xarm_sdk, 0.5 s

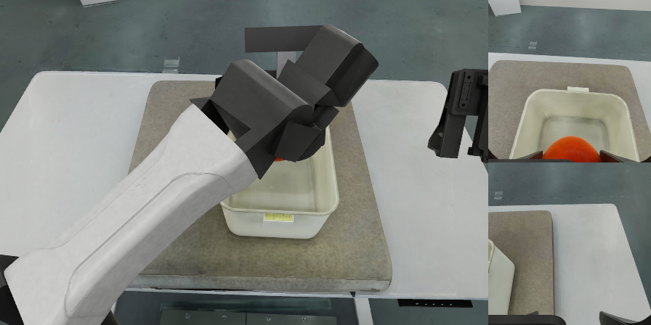R 336 -258 270, 73 -3 -68, -1 -100 2, 73. L 373 -4 234, 81 7 -59, 10 -99 3, 66. Camera 52 22 611, 56 4 -83, 8 -100 1
right.set_servo_cartesian([335.6, -258.2, 270.4, 178.0, -46.8, 0.7])
right.set_gripper_position(840)
left.set_servo_cartesian([373.5, -3.7, 233.8, 177.3, -53.9, 8.2])
left.set_gripper_position(758)

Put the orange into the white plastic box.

right.set_servo_cartesian([335.6, -258.2, 270.2, 178.0, -46.8, 0.7])
left.set_servo_cartesian([387.1, -8.6, 117.0, 191.7, -52.2, -11.2])
left.set_gripper_position(636)
